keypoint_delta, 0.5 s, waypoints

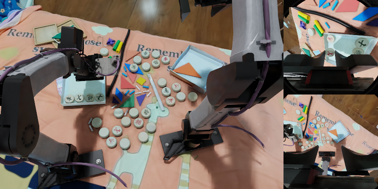R 156 397 449, -9 89 45, 98 -1 22, 87. L -199 649 421, 25 87 43, 5 43 -90, 36. Camera 716, 0 90 44, 100 0 0

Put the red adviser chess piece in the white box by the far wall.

R500500500 L501521506496489522500522458
